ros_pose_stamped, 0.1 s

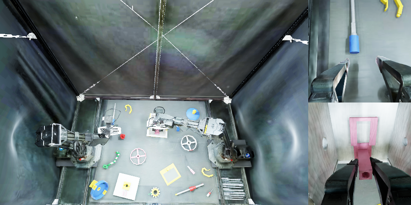R 151 -16 59, -1 0 -100, -7 -100 0, 18. L 183 302 61, 67 -2 -74, -1 -100 3, 45. Camera -230 48 1236, 46 -3 -89, 0 -100 3
right_pose: {position: {x: 0.1507, y: -0.0163, z: 0.0586}, orientation: {x: -0.999, y: 0.035, z: 0.005, w: 0.000}}
right_gripper: {position: 0.0179}
left_pose: {position: {x: 0.1825, y: 0.3022, z: 0.0609}, orientation: {x: 0.933, y: 0.002, z: 0.360, w: 0.014}}
left_gripper: {position: 0.0455}

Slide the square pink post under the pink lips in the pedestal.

right_pose: {position: {x: 0.1601, y: -0.0172, z: 0.0584}, orientation: {x: -0.999, y: 0.043, z: 0.004, w: 0.000}}
right_gripper: {position: 0.0056}
left_pose: {position: {x: 0.1825, y: 0.3023, z: 0.0608}, orientation: {x: 0.933, y: 0.002, z: 0.360, w: 0.014}}
left_gripper: {position: 0.0454}
